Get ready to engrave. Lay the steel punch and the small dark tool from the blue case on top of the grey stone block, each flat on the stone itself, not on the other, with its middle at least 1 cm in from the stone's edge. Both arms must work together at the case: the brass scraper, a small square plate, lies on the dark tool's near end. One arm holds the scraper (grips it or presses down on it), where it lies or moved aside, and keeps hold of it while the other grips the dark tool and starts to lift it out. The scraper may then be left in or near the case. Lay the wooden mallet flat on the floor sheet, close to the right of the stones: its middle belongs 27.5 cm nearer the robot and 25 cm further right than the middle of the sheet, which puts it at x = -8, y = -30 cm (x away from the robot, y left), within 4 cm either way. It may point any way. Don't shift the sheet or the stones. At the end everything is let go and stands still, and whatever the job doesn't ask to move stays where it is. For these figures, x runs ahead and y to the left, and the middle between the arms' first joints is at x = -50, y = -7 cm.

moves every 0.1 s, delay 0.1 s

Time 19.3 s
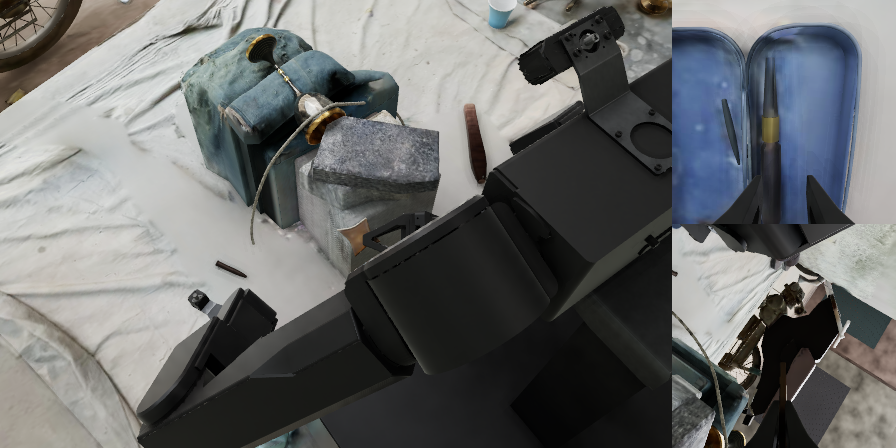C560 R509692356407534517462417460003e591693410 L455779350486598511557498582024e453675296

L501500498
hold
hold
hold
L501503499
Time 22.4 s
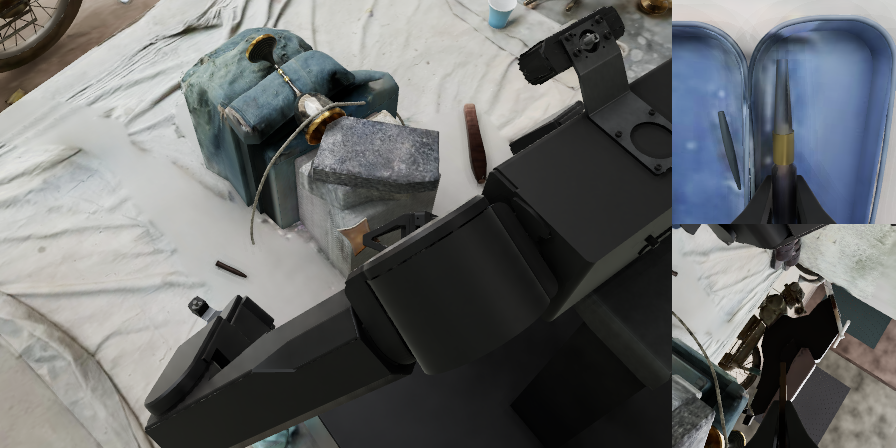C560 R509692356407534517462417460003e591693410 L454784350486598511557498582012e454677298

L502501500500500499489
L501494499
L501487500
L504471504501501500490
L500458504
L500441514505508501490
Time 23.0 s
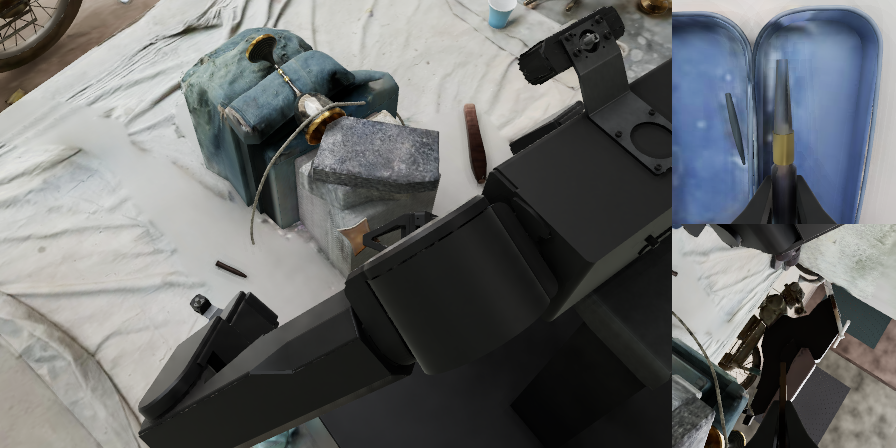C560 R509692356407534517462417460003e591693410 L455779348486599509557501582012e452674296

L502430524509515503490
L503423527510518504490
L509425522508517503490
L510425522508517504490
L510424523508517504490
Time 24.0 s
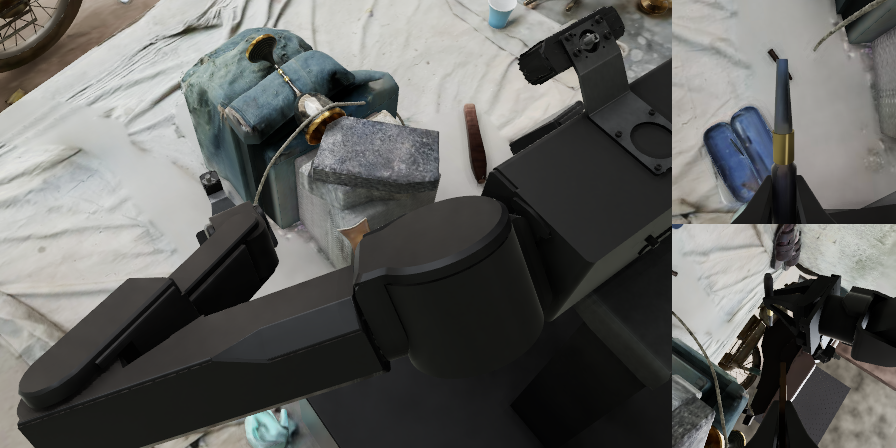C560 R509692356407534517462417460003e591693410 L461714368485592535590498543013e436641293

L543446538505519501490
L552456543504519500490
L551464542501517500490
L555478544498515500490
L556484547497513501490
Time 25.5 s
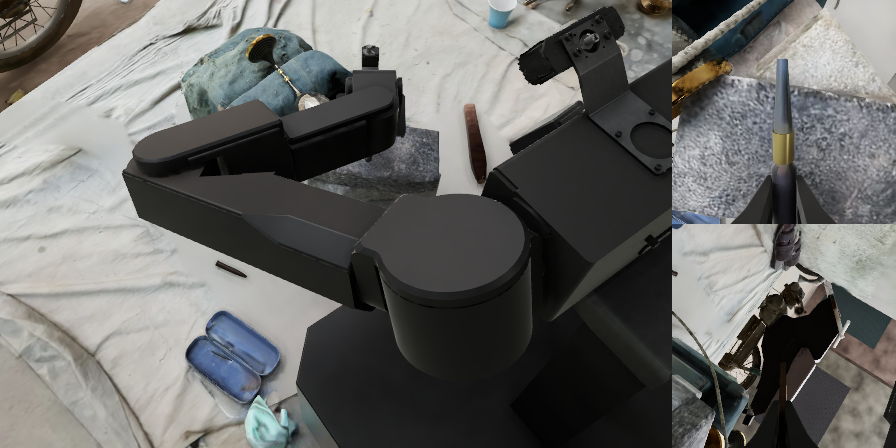C560 R509692356407534517462417460003e591693410 L512699409501594534600499499013e452641355

L501505499
L502505500
L501505499
L501505499
L501504499
L500502500
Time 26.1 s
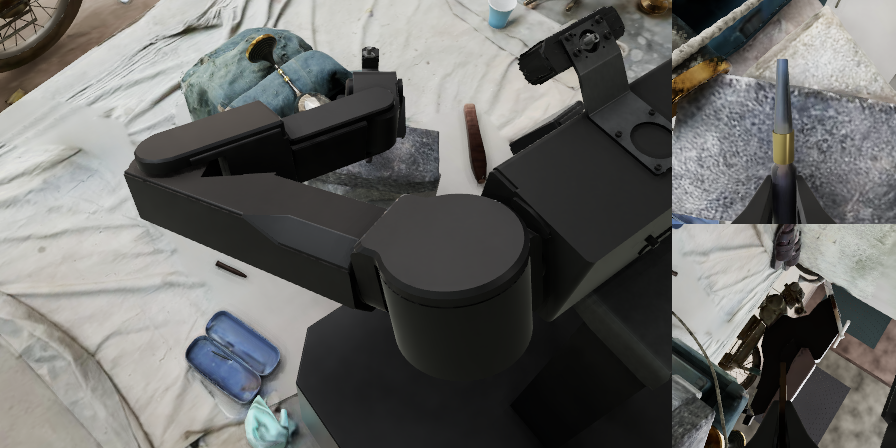C560 R509692356407534517462417460003e591693410 L513700409501594533600499499013e453642355

hold
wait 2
L500503501
L500506501
L500506500
L501506500
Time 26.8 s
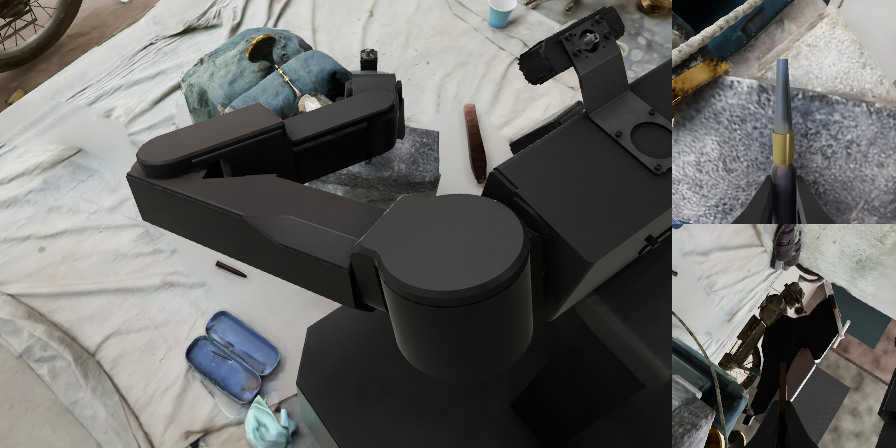C560 R509692356407534517462417460003e591693410 L512702409500594533600500501013e453643355

L501506501
L501507501
L500506501
L500505501
L500505501
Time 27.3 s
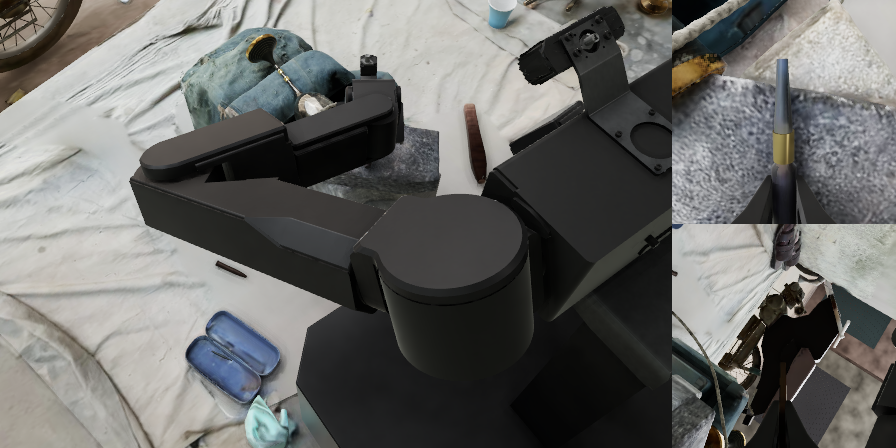C560 R509692356407534517462417460003e591693410 L512705410500594533600500501013e454645354

L501506501
L500500500
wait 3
L500500500500500500517
L500500500500500500517
L500500500500500500514
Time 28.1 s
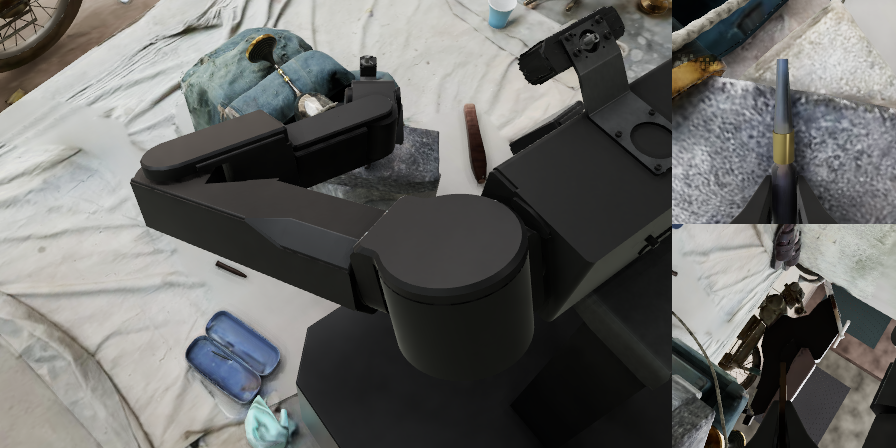C560 R509692356407534517462417460003e591693410 L512705410500594533600500500020e454645354

hold
hold
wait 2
L500493499
L500486498
L496472494501499498500
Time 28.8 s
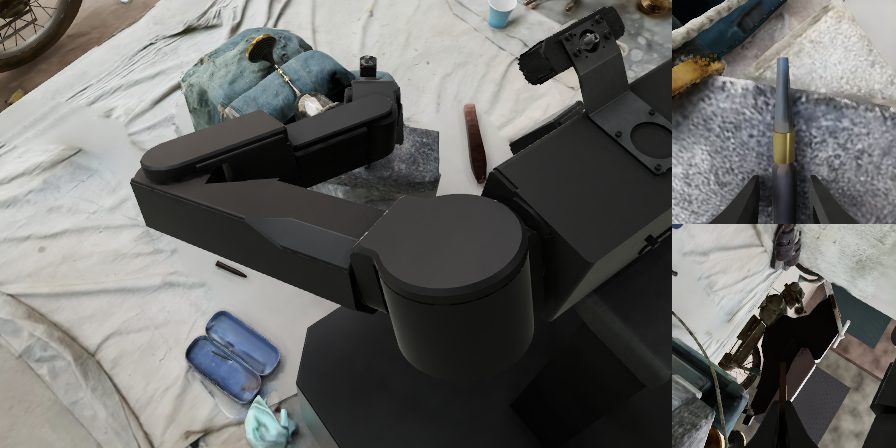C560 R509692356407534517462417460003e591693410 L512705409500595533600500501027e453645353

L492460490501497497500
L473458481502490491500
L458465474501483486500
L448473467500478484540
L455480463499479483540
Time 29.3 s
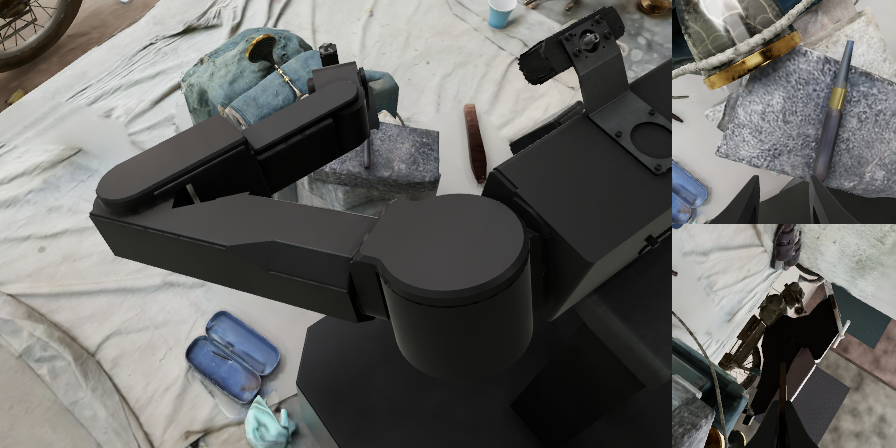C560 R509692356407534517462417460003e591693410 L500692401508595531597486519034e444641339

R491501503 L461483465499479483537
R482502507 L460484468500478484518
R464504514 L465491470500479484507
R449505523503502501498 L467496470499479484500
R440503524503502501498 L470501472498478484500
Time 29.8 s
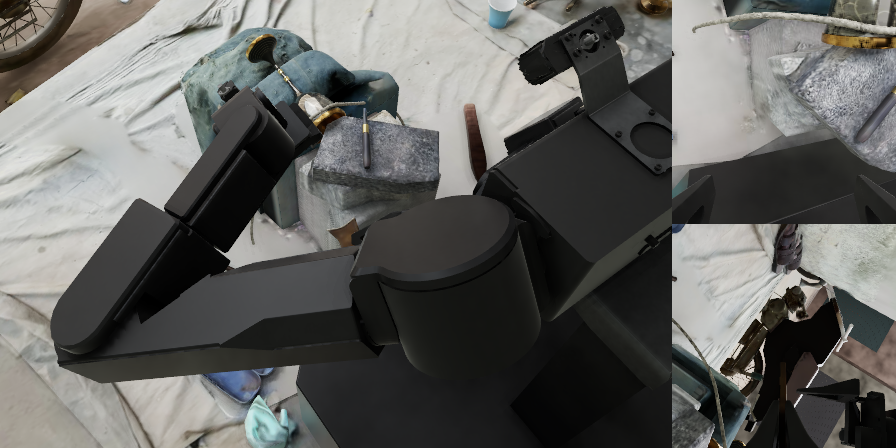C560 R503694359408535516462416461003e588691412 L482687386526591533574460554078e438648306

R441504522 L468503474498477485500
R446506522 L469505476498478486500
R450506522503502500498 L469504477498479487500
R459504518 L478504482498485490500
R465502515 L484506485498488494500
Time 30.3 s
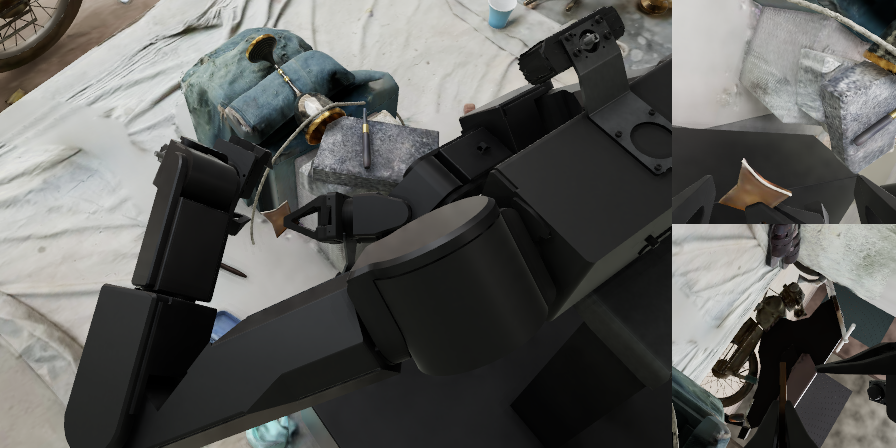C560 R479697367407534516462416460003e575684415 L470689374538584540539447575078e443656285

R475498511 L495506490499494497500
R481497508 L501506494
R488495504 L502502497
R491494503 L501498498
R493493502 L500497499
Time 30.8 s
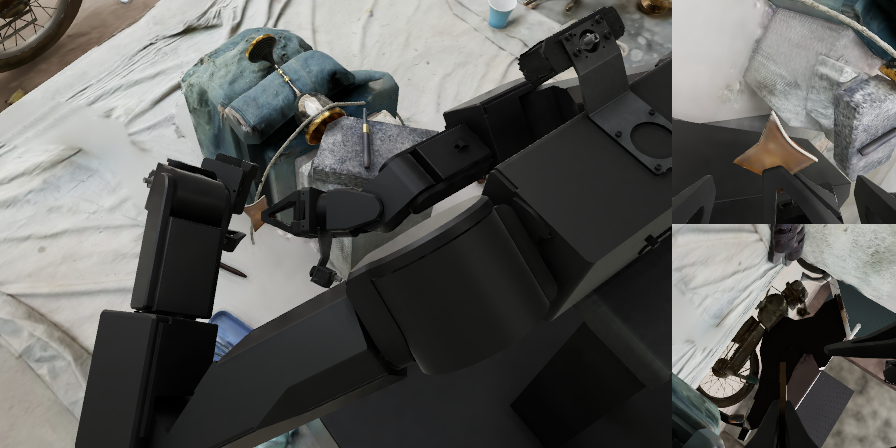C560 R472699371408535517461417460003e570681415 L468692371538583541530447579078e445658280

R493493502 L500498499
R495495501 L500498498
R498498500 L500498498
L501498499
hold
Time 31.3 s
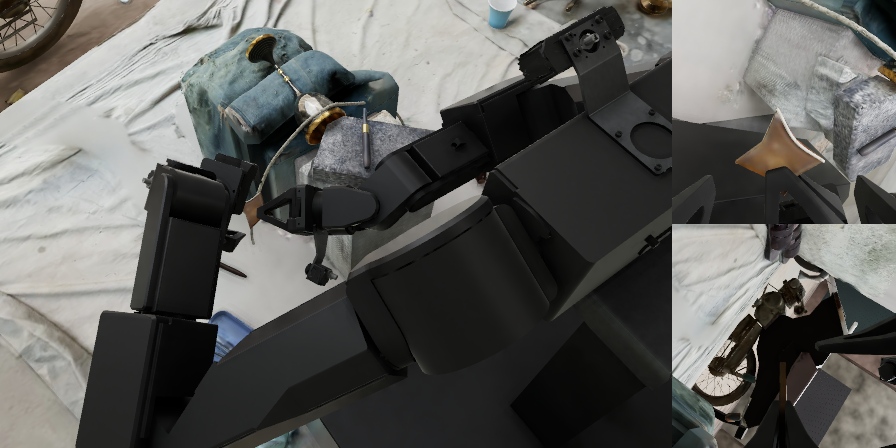C560 R470697371408534518462417459003e569680415 L468692371538583542530447579078e445658280

hold
hold
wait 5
L501505501
L502510501
L504514503
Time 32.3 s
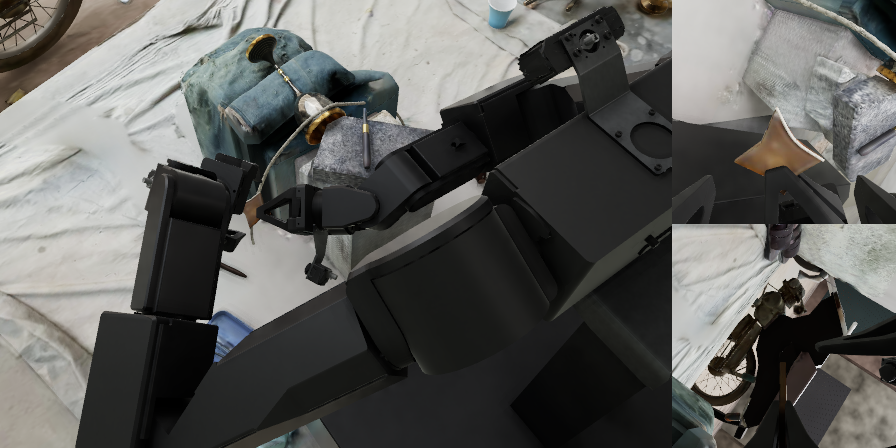C560 R470697371407534518462417459003e569680415 L468693371537583542530446579078e445658280

L504514505
L504512507
L505513506
L502511504
L500509504
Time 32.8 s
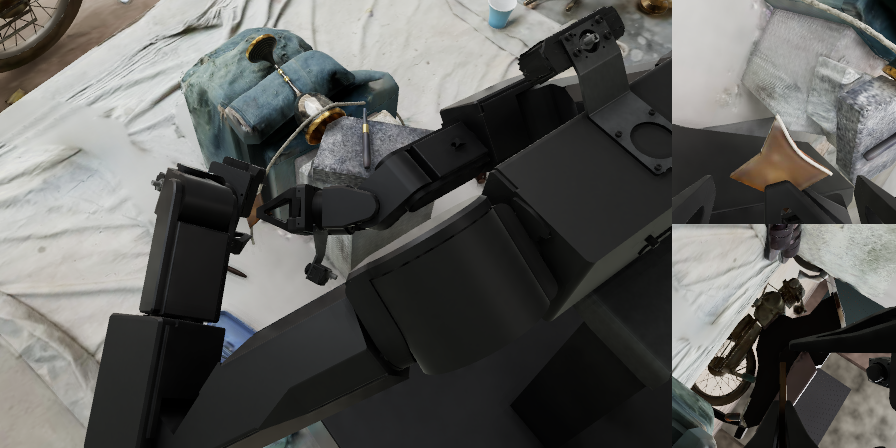C560 R470697371407534518462417459003e569680415 L470696372537583542531446578078e446661280

L499508503
L499507503
L499506502
L499506503
L499506503
L499506503
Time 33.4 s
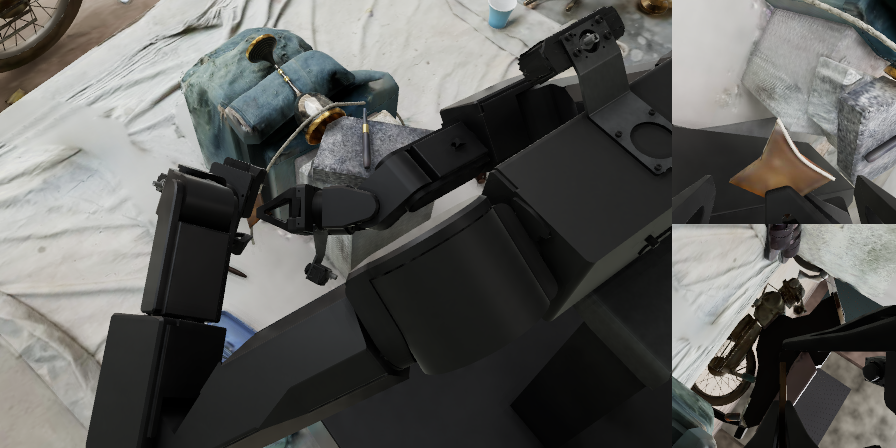C560 R470697371407534518462417459003e569680415 L470697372537583542531446578078e447661281

L500504502
L499502501
hold
hold
hold
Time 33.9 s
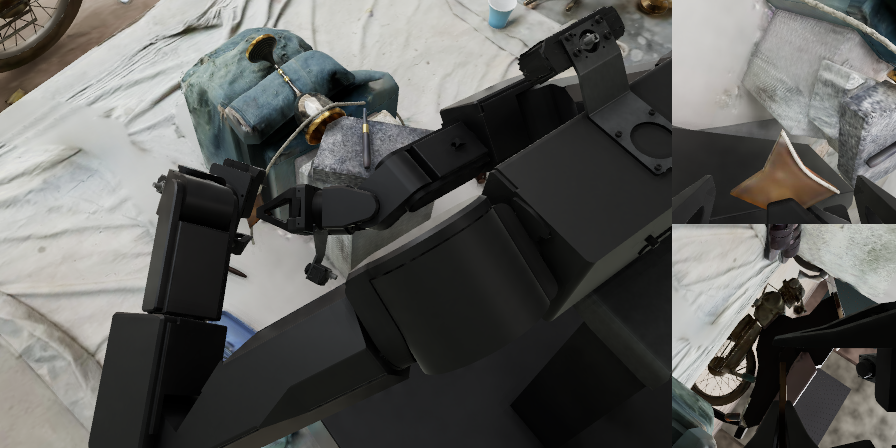C560 R470697371407534518462417459003e569680415 L470698373537583542530446579078e447662281

hold
L500500500500499500472
L500500500500499500472
L501499500500500499484
L501499500500500499494
L500499500500500500494
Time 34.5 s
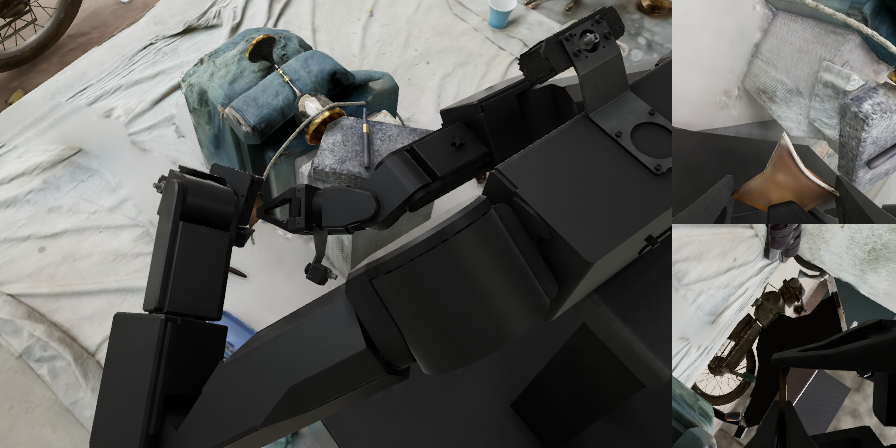C560 R470697371408534518462417459003e569680415 L470698373537583542530447579056e447662282

L501500500500500500494
L501500500500500500504
hold
hold
hold
R500500500500500500524
R500500500500500500524
R500500500500500500518
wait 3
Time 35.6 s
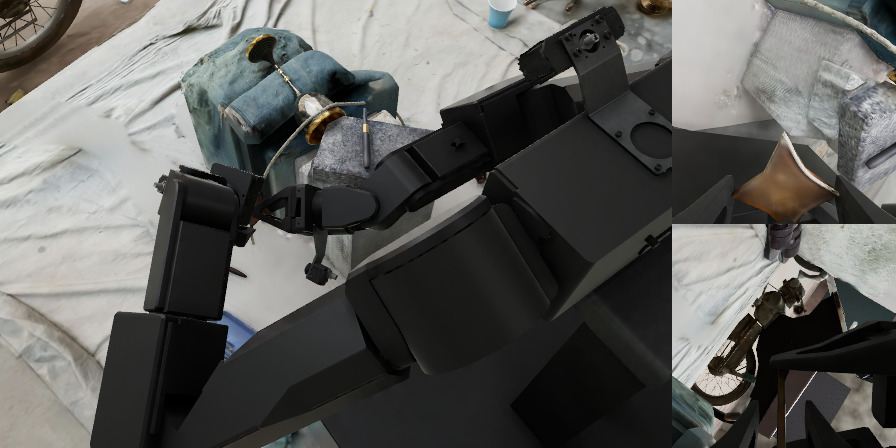C560 R470697371408534518462417459026e570680415 L470698373537583542530446579056e447662282

hold
R508497498
R516494497
R532487498
R543483499497500500500
R548479521487506502500 L494504496499500501500
R546475534478511504500 L489509493498501502500
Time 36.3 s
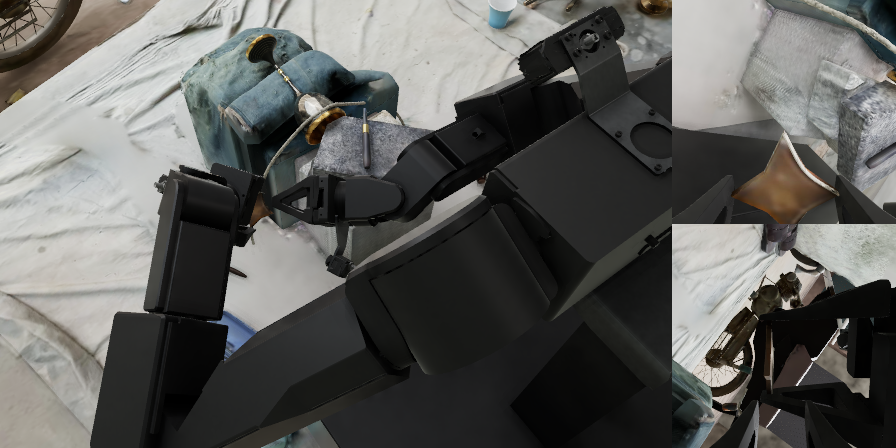C560 R480689372407533519463416461026e576681418 L470698373537583542530446579056e447662281

R544471549477516505500 L477519486495501505500
R542469553477516505500 L466527480493501507500
R540469553477515505500 L465532477491501507500
R541471555478515505500 L467534477491501507500
R542479555480517505500 L476536480492501506500
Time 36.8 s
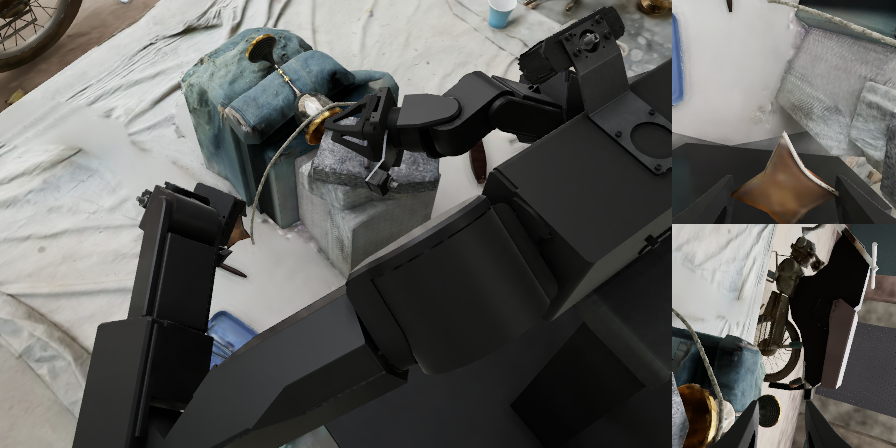C560 R499674396410535527466406509026e601688418 L460707367531588535539454580056e445656278

R542486553480519505500 L480538480492501506500
R543498547481521504500 L490542481492502506500
R543505545483523504500 L495544482492501507500
R543514539482522503500 L501545484492502506500
R544518539483522502500 L505546486493503505500
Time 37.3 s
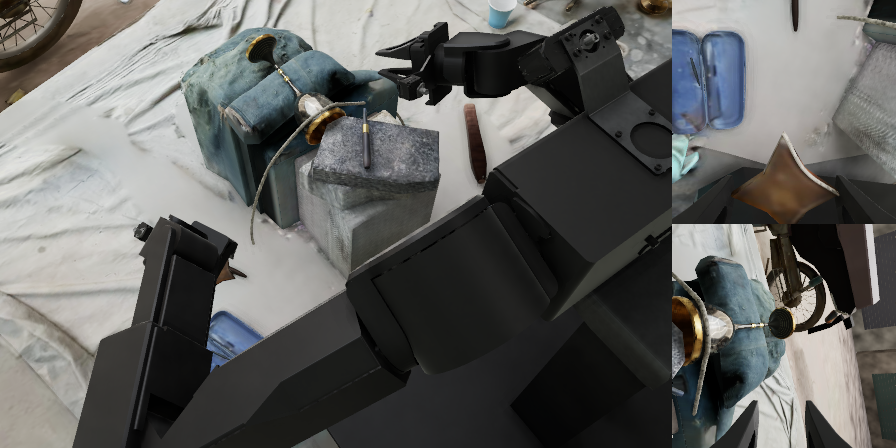C560 R518668421419538545487414549026e619692412 L453726359520595524548469582056e445657278

R544519539483522503500 L507546488493503505500
R544520540482522502500 L506546486492502505500
R543523539481522502540 L506546487493503505500
R542523541482523502540 L505547486493503505500
R540530535481523501525 L505547484492502505500
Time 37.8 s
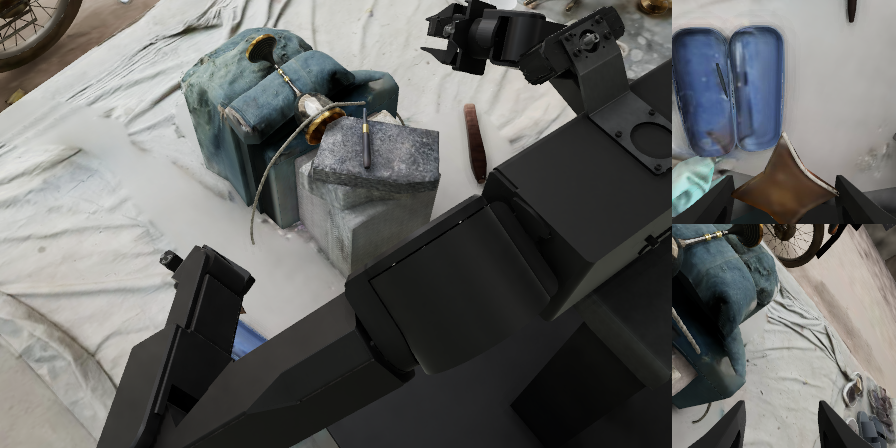C560 R537674441436547560519434573051e631696401 L456747354510599513555483582056e448665282

R537534532482523501506 L504547485492502506500
R532542525480522501500 L505545486493503506500
R528547519478521500500 L505544486493502505500
R525552514478520500500 L504538487495501503500
R525554513479521500500 L503533490
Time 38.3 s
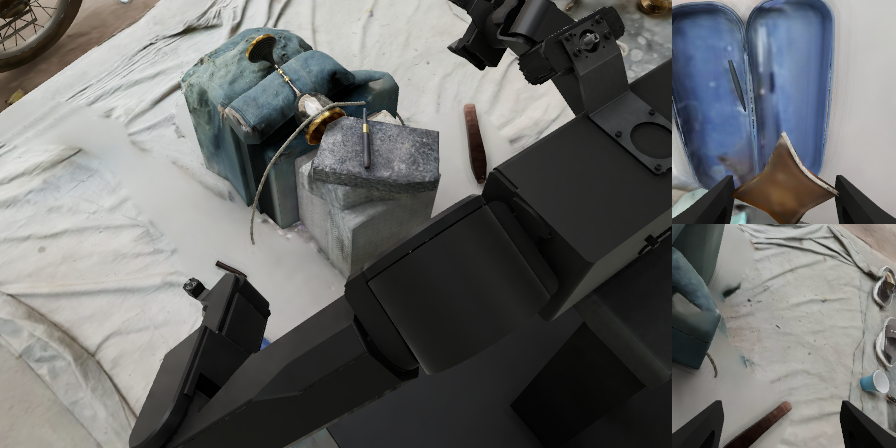C560 R554688456459565564552459575066e632699393 L458768348501600503560497580056e453674288

R525559510478522500500 L501525491
R524559510478522500500e492507487 L500520492
R525558510478521499500e493504493 L500513495
R526557511479520498500 L500509497
R522552511480520500500 L500505498
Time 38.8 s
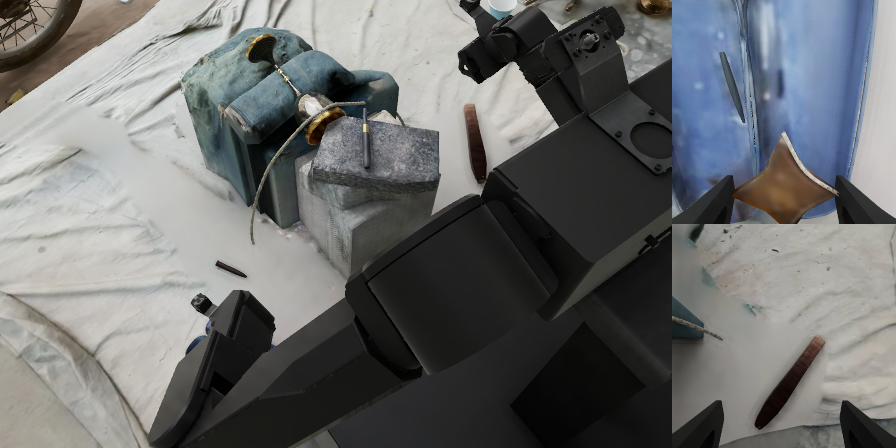C560 R566713463480585549580485558066e627703387 L459777346500600502560498580056e456678290

R517546510482519501500 L501504499
R514535510486515501500 L501503499
R513530508488512500500e495498509 L501503499
R510521504491508500500e501497508 L501503499
R507514502494503499500 L501503499
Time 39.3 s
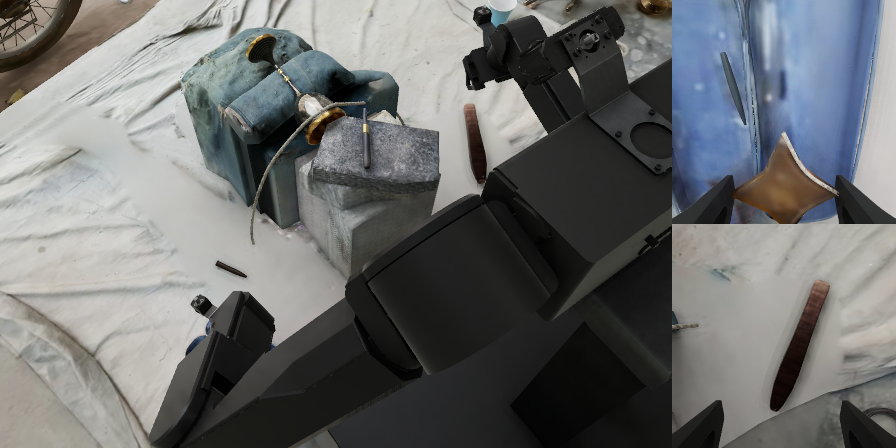C560 R573731468489595531594499535066e620704388 L459778346500600502560498580056e456678290

R504506501
R503503501
R502501501
R502501501
R502501501
R502500501
R502500501
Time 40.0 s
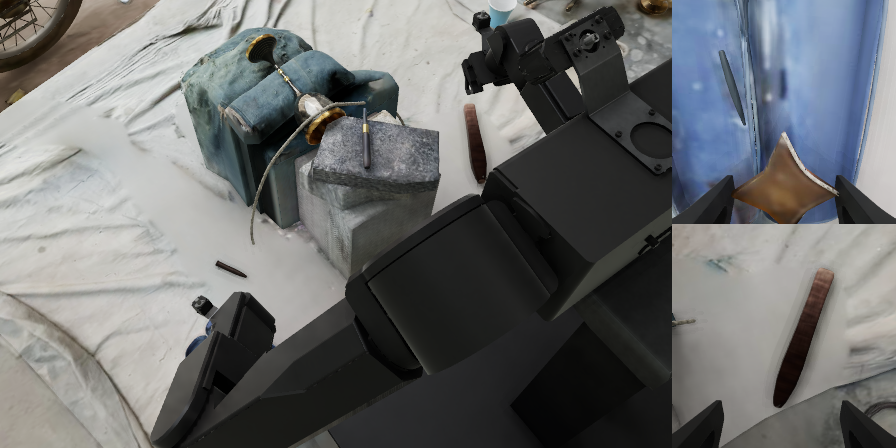C560 R573734467490596527594500534066e620704389 L459778345500600502560499580056e457679290

R503500502
R503500501
hold
hold
hold
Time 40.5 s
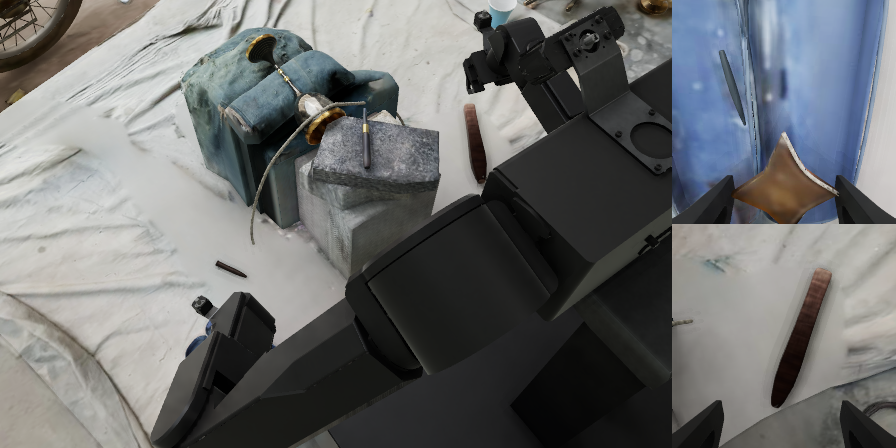C560 R574734468490596527594500533066e620704389 L459778345500600502560499580056e457679290

L499502499
L498505498
L498505497
L498505497
L499505499
L500506500
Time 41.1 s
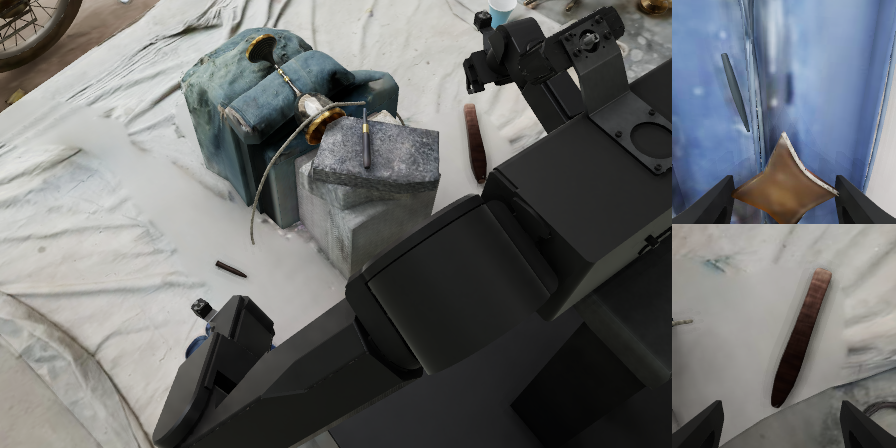C560 R574734468490596527594500533066e620704389 L459780345500600502560499580056e457679291

L500507500
L500507499
L499507499
L500500500
L500500500500500500500
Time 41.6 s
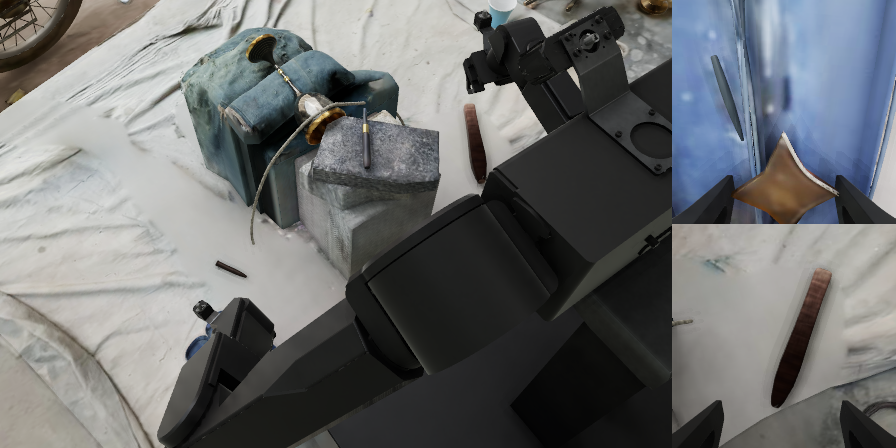C560 R574734468490596527594500533066e620704389 L459782345500600502561498580056e458680292

L501499501
L500498500
L501497500
L501496500
L500496501
L501496500
L501496501501500500514
L502497501501501500508
L502497502
L502496503
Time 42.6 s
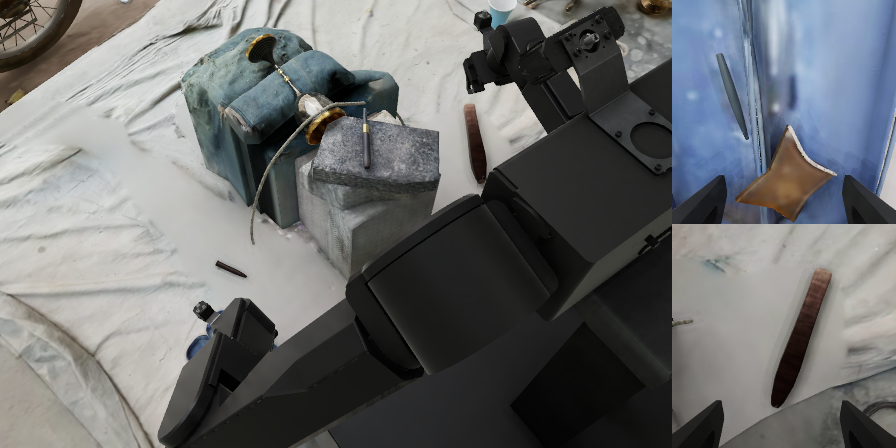C560 R574734468490596527594500533066e620704389 L459782345500600502560499580064e458680291

L500496502
L499497501
R501507501499502500500 L498493499
R501515502498504500500 L498487499
R503531501494507499500 L498477503
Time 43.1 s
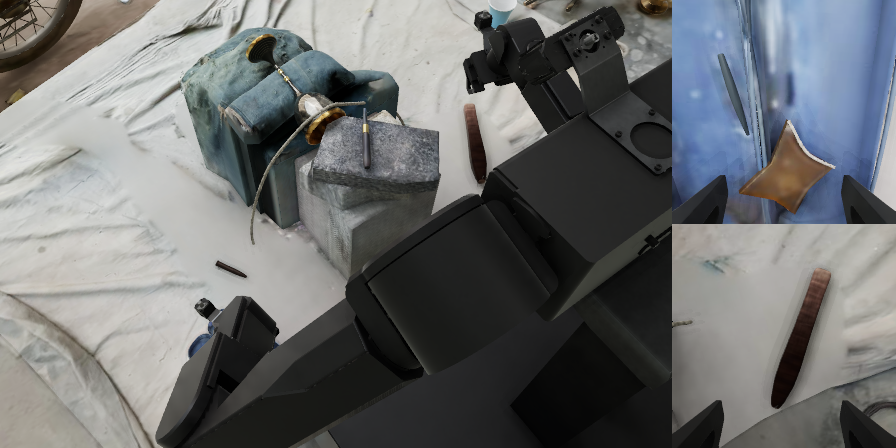C560 R575735468491596527595500532066e620703389 L460780345500600503561498579063e457679291

R503541502491508499500 L498471507
R503544504491509498500 L492475529505498500500
R500546502490510499500 L486482547509496500500
R498547499490509499500 L476489566512493501464
R499547498490509499500 L474495575513491500464
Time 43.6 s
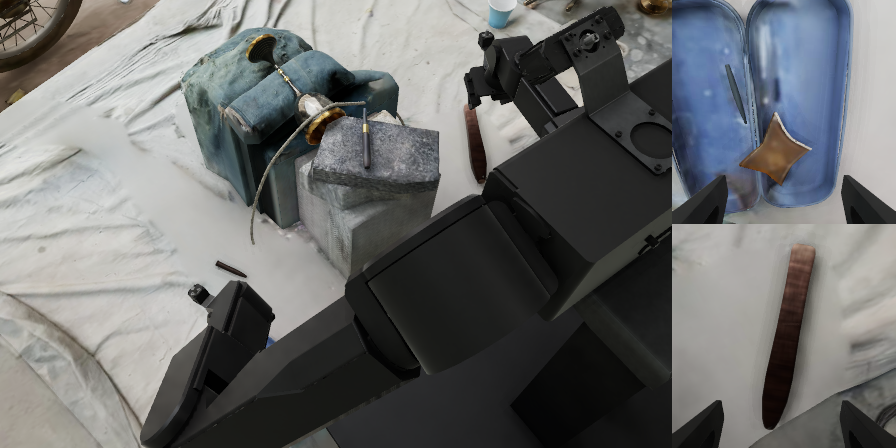C560 R579753471497598517598500517066e616703393 L458772352501600507559494580056e455676292

R499544497490509499500 L471500572512491500478
R498541497490508499500 L468500568511490501500
R495534497491506500500e486491520 L471505555507491501500
R494528496492505500500 L479509546505493501500
R499519497495503499500 L487515528502494500500
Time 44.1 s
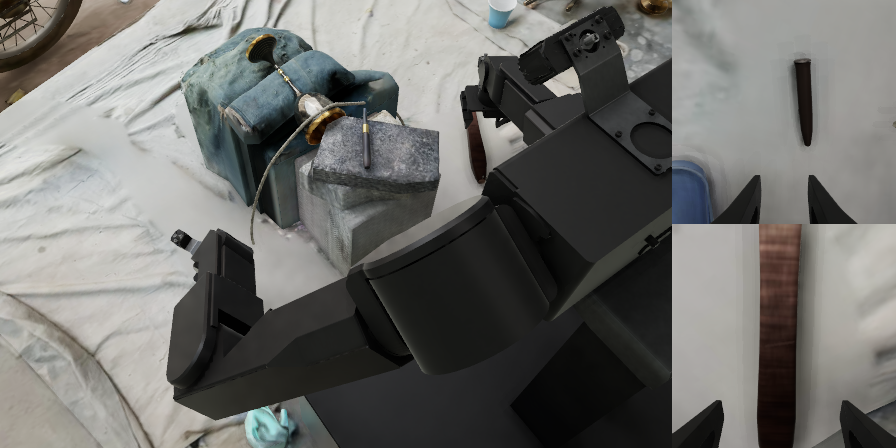C560 R580771472499600505600501503066e610700401 L449772384500597526551478583026e458681310

R496512496497501500500 L492517516500496500500
R496506497 L492512507499497501500
R495502498 L492506506
R494500500 L492500508
R494499500 L494497509
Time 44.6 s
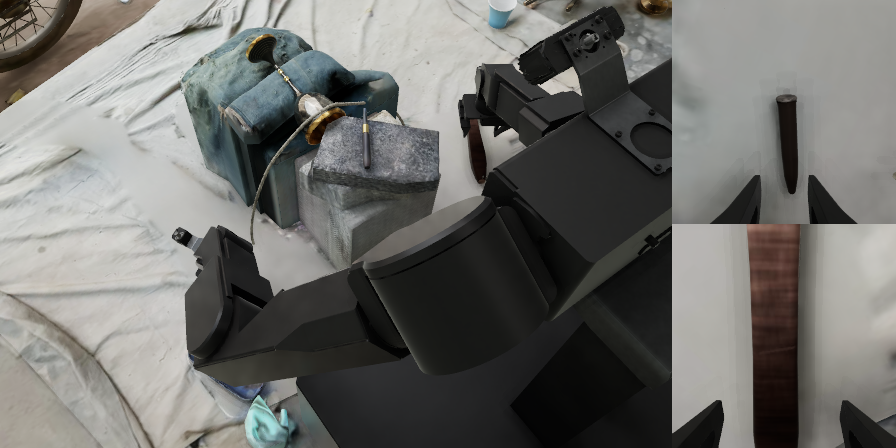C560 R580776471500600502600500501066e608698403 L448779389499596526548477585026e462683319

R494499500 L495496509
R494499501 L495496508
R495499501 L495495508
R497500500 L495495508
L497496507
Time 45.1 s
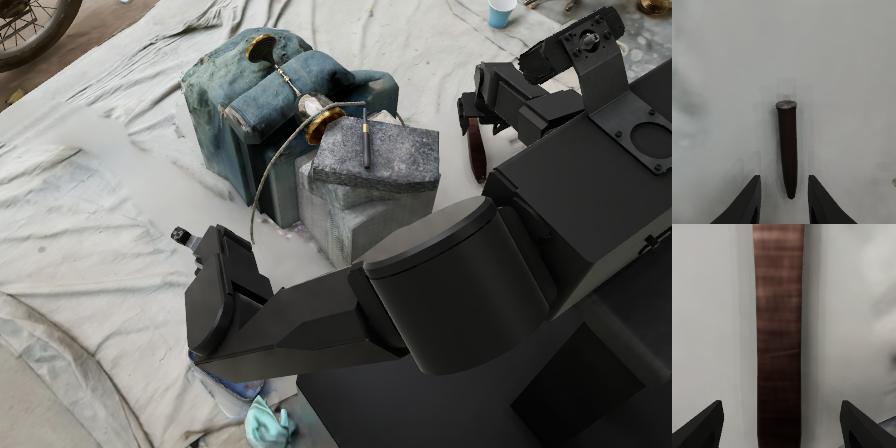C560 R580775472500600502600500501066e608698404 L447779390499596527548477585026e462683320

L499499503
hold
hold
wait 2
R500503500499501499500 L500503500
R499506499 L500506501500498500500
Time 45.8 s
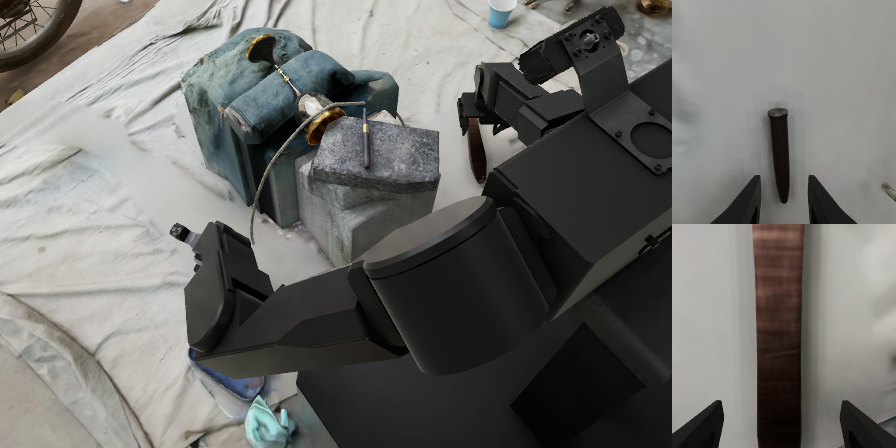C560 R580775472500600502600500501066e608698404 L447778391498596527548477585026e462683322

R498505500 L501506500
R499504500 L502506501
R499505501 L501506501500499499500
R499505500 L500505500
R499505500 L500504501
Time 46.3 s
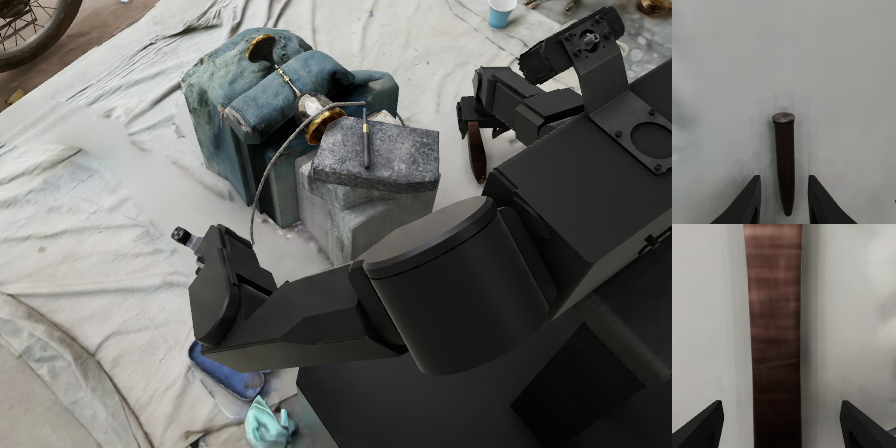C560 R580778472501600502600499500066e607697406 L447782391498597526547478586026e464683324

R499506500 L500504502
R499505500 L500503501
R499505500 L501503501
R499505501 L500504502
R498504501 L501504501
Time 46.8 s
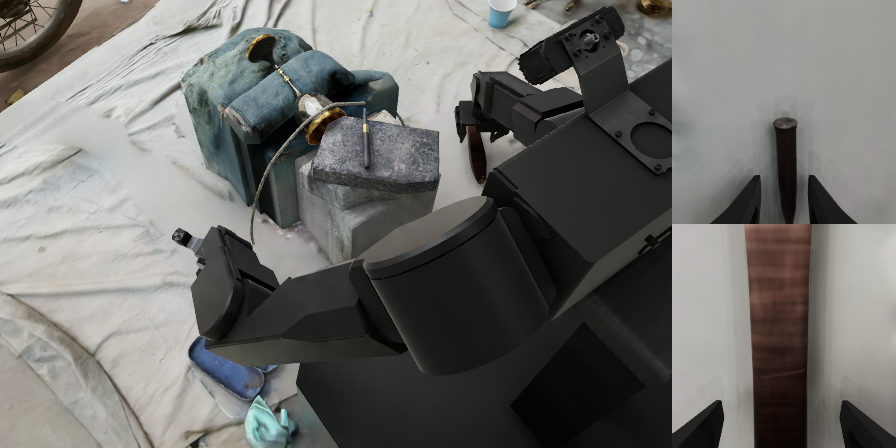C560 R579781471501600502600499500066e605696407 L447783391498596526546478586026e465684326

R499505501 L501504501
R499506500 L500504501
R499505499 L500504501
R500502500 L500504501
R500500500 L500500500
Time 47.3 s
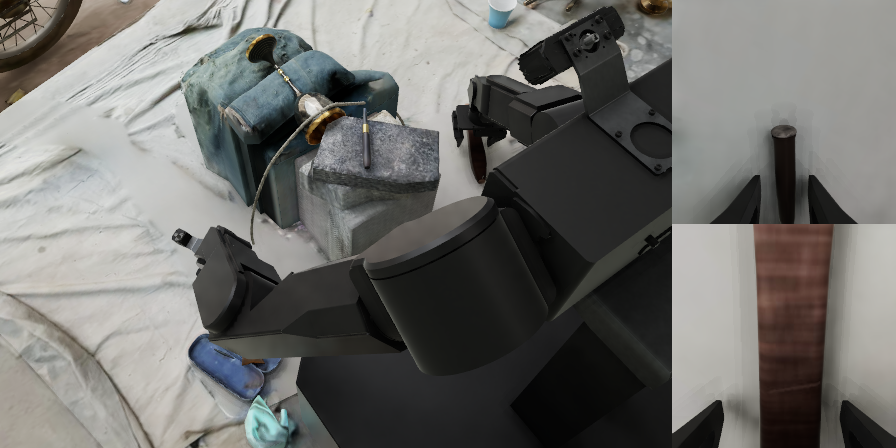C560 R578784471501600501600499501066e604695409 L447784392499597526546477586026e466684328

R500500500
L501499501
L503499500
L503500499
L503500500
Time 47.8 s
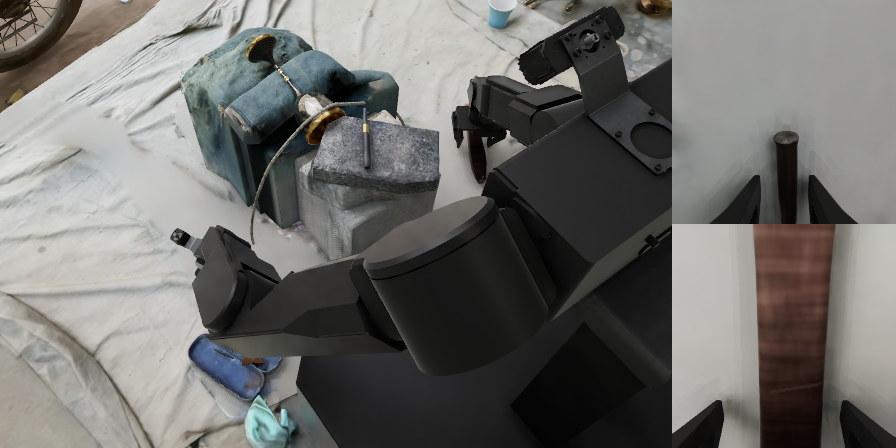C560 R578784470501600501600499501066e604695410 L446784392497596526546478586026e466684328

L503500500
L503500500500501499491
L503501500500501499491
L501502500500501499495
L500502499
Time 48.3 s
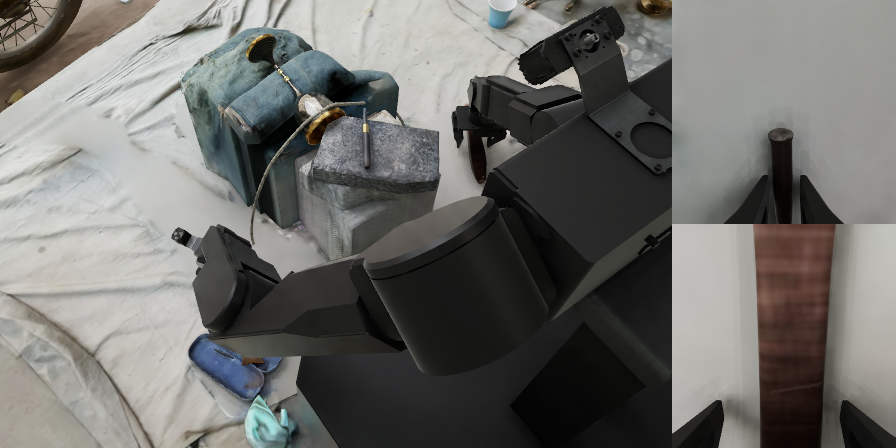C560 R578784470501600501600499501066e604695410 L446784393498596527546477586017e466684328

L498503498
L498503498
L498503498
L499502500
L499502500
